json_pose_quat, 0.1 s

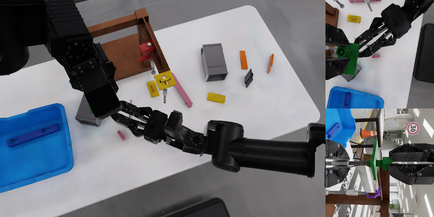R 489 76 200, 68 73 0, 73 -68 0, 13. L 489 77 302, 0 0 -100, -17 99 0, 21. Camera 227 17 817, 33 -11 -94, -32 -95 0
{"right": {"position": [0.489, 0.076, 0.200], "rotation": [0.285, -0.647, -0.282, -0.649], "gripper": 0.013}, "left": {"position": [0.489, 0.077, 0.302], "rotation": [0.001, 0.085, -0.996, 0.000], "gripper": 0.021}}

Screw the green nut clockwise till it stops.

{"right": {"rotation": [0.285, -0.646, -0.281, -0.650], "gripper": 0.000}, "left": {"position": [0.492, 0.077, 0.302], "rotation": [-0.003, 0.040, -0.999, 0.001], "gripper": 0.000}}
